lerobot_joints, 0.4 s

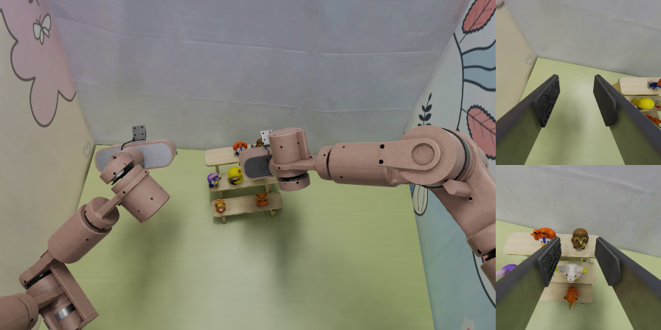R joints 2 114 -47 -53 66 40 94, 629 -35 207, 69 16 -70, 22 -97 0, 44. L joints -118 -97 141 -105 18 107 -54, 580 242 265, 63 11 -77, 18 -98 1, 43. Camera 52 -15 1062, 52 2 -85, 3 -100 0
{"right_j1.pos": 1.8, "right_j2.pos": 113.9, "right_j3.pos": -47.3, "right_j4.pos": -52.5, "right_j5.pos": 65.7, "right_j6.pos": 39.9, "right_j7.pos": 94.0, "right_grip.pos": 54, "left_j1.pos": -118.5, "left_j2.pos": -96.8, "left_j3.pos": 140.8, "left_j4.pos": -104.8, "left_j5.pos": 17.6, "left_j6.pos": 106.9, "left_j7.pos": -53.9, "left_grip.pos": 53}

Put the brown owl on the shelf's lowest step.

{"right_j1.pos": -7.6, "right_j2.pos": 112.0, "right_j3.pos": -39.6, "right_j4.pos": -40.1, "right_j5.pos": 62.6, "right_j6.pos": 38.9, "right_j7.pos": 80.5, "right_grip.pos": 51, "left_j1.pos": -118.5, "left_j2.pos": -96.8, "left_j3.pos": 140.9, "left_j4.pos": -104.8, "left_j5.pos": 17.6, "left_j6.pos": 106.9, "left_j7.pos": -54.0, "left_grip.pos": 53}
